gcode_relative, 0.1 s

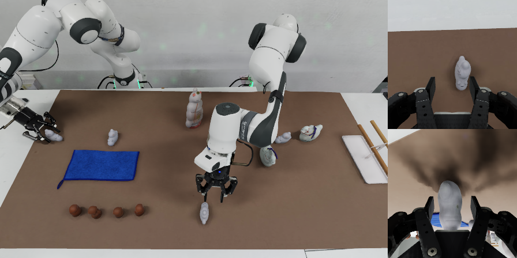R 445 -673 24, 25 62 -74, -92 39 1, 58. L 775 45 109, 46 -7 -89, -7 -100 4, 54. Camera 1036 -40 875, -59 2 -80, 1 100 2

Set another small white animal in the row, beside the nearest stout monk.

T1 G91 G1 X0.0 Y0.0 Z0.0 A0.2 B-0.2 C-0.1 S18.4
T2 G91 G1 X-5.7 Y8.8 Z4.8 A-0.5 B1.0 C2.8 S53.8
